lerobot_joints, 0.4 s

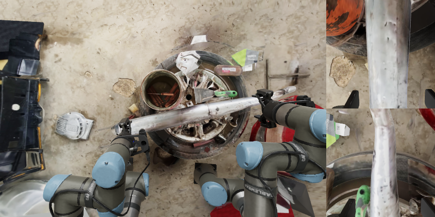R joints -88 -83 -101 -79 93 76, 473 -382 314, 11 3 -99, -96 -27 -12, 87. L joints -92 -63 -114 -86 94 73, 322 147 321, 11 3 -99, -96 -27 -12, 88. Camera 479 -12 990, -7 4 -100, 7 -100 -4
{"right_j1.pos": -88.1, "right_j2.pos": -83.0, "right_j3.pos": -101.3, "right_j4.pos": -78.6, "right_j5.pos": 93.0, "right_j6.pos": 76.0, "right_grip.pos": 99, "left_j1.pos": -91.7, "left_j2.pos": -62.5, "left_j3.pos": -114.4, "left_j4.pos": -86.1, "left_j5.pos": 93.7, "left_j6.pos": 72.6, "left_grip.pos": 100}

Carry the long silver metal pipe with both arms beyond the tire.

{"right_j1.pos": -88.3, "right_j2.pos": -84.3, "right_j3.pos": -104.7, "right_j4.pos": -73.8, "right_j5.pos": 93.6, "right_j6.pos": 75.9, "right_grip.pos": 86, "left_j1.pos": -91.3, "left_j2.pos": -63.0, "left_j3.pos": -118.7, "left_j4.pos": -81.2, "left_j5.pos": 93.6, "left_j6.pos": 72.9, "left_grip.pos": 100}
